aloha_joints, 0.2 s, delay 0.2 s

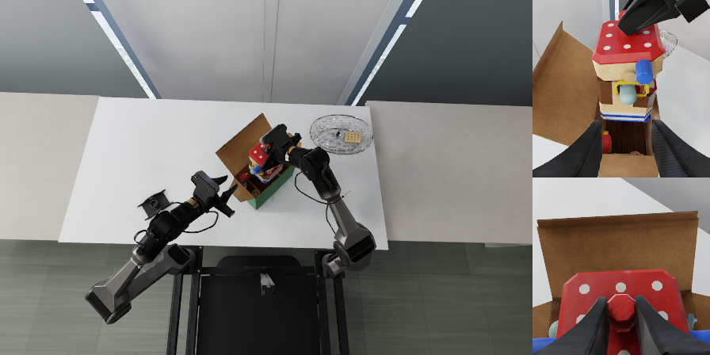R joints 35 95 -112 11 68 -13, 348 -17 382, 48 51 -71, 72 -69 -1, 20. L joints -41 52 -62 -4 41 1, 223 101 379, 67 -58 -47, -66 -75 -1, 38. Camera 0 0 1108, 32 -2 -95, 3 -100 3
[-0.721, 0.912, -1.077, -0.074, 0.721, 0.014, 0.38, 0.610, 1.661, -1.953, 0.199, 1.182, -0.222, 0.20]

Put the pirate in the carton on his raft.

[-0.721, 0.912, -1.077, -0.074, 0.721, 0.014, 0.39, 0.612, 1.593, -1.699, 0.220, 0.979, -0.275, 0.00]
